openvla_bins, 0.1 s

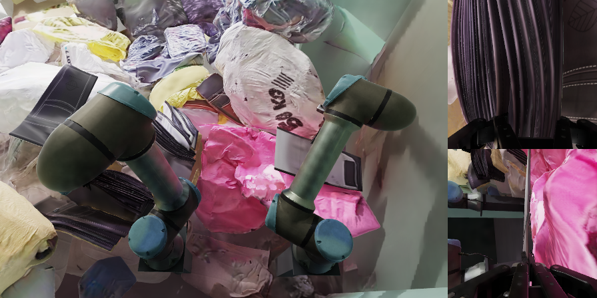R 420 -30 1202, -61 79 0, 27 20 94, 3. L -537 139 1079, -15 73 66, -42 56 -71, 55. Camera 1140, -1 -50 -87

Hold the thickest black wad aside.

128 126 124 128 128 128 0 127 130 124 135 130 126 46
